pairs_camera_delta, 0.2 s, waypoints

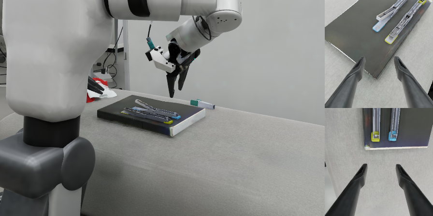R 34 -53 1133, -6 76 65, 55 -52 66, 40. L -195 -61 1294, 84 51 18, 2 30 -95, 40. Camera 424, 0 -95 -30

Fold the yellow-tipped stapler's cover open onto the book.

R: position x=+1 y=-1 z=-1 grip=+1 | L: position x=-2 y=-2 z=+1 rotation rx=+0.1 ry=-0.3 rz=+0.0 grip=+1
